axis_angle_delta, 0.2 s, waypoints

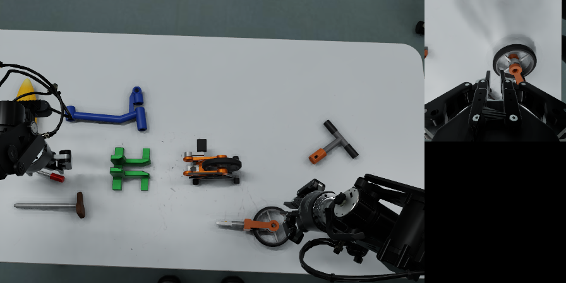R 312 -186 70, 17 31 -94, -89 46 -1, 18. L 399 343 50, -3 9 -100, 9 -99 -10, 64. Camera 158 -27 1044, 30 0 -95, 1 -100 0

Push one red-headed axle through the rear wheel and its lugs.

right position: 0.0 0.0 0.0; rotation: 0.31 0.75 -0.59 0.1; gripper: 1.8
left position: -0.1 -0.6 0.2; rotation: 0.23 -0.25 0.94 8.0; gripper: 5.3
